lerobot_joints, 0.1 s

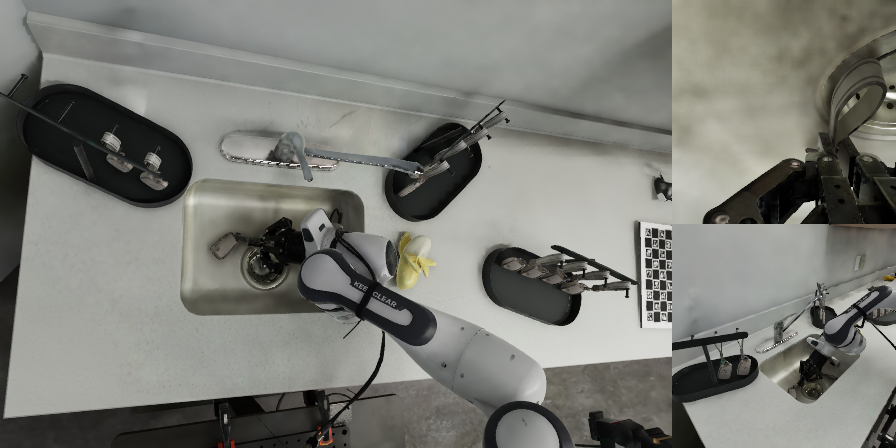R joints -60 69 44 -118 -9 164 -106, 558 19 21, 18 62 -76, -97 22 -5, 9. Camera 441 204 1018, 15 -36 -92, -4 -93 36
{"j1.pos": -60.3, "j2.pos": 69.3, "j3.pos": 43.9, "j4.pos": -118.1, "j5.pos": -9.3, "j6.pos": 164.1, "j7.pos": -105.6, "grip.pos": 10}

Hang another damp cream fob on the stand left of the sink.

{"j1.pos": -60.9, "j2.pos": 69.0, "j3.pos": 43.8, "j4.pos": -119.1, "j5.pos": -9.5, "j6.pos": 164.5, "j7.pos": -105.9, "grip.pos": 0}
